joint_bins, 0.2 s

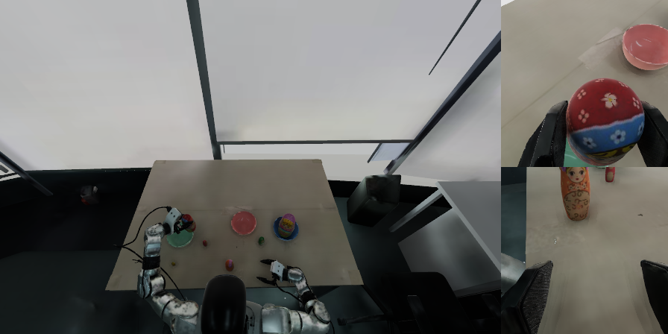R joints -6 -58 33 8 42 -26 55, 207 -116 41, 26 93 -27, 96 -27 -2, 68. L joints -56 67 -10 21 -30 46 -61, 386 221 204, 64 -59 -49, -68 -74 0, 45. Camera -46 -45 1077, 65 -2 -76, -1 -100 2

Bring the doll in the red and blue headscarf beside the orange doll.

128 128 128 128 128 128 128 213 130 121 132 82 112 158 143 105
